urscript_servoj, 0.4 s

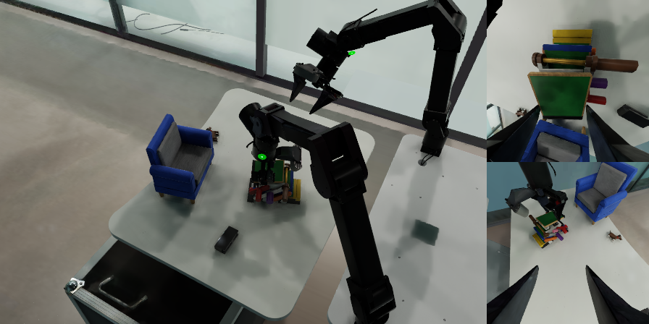R joints -1 98 66 -35 -47 -61, 373 -169 189, 25 73 -64, 95 -32 0, 74. L joints -31 125 100 -54 5 124, 392 41 106, 9 -17 -98, -39 90 -20, 70. Camera 58 757 1024, 32 -58 -75, -88 -48 0
servoj([-0.0228, 1.7153, 1.1580, -0.6103, -0.8217, -1.0615]) # right
rq_move(54) # right
servoj([-0.5487, 2.1848, 1.7486, -0.9483, 0.0905, 2.1679]) # left
rq_move(64) # left

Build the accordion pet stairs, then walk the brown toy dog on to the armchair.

rq_move(55) # right
servoj([-0.5407, 2.1659, 1.7186, -0.9241, 0.0907, 2.1699]) # left
rq_move(174) # left
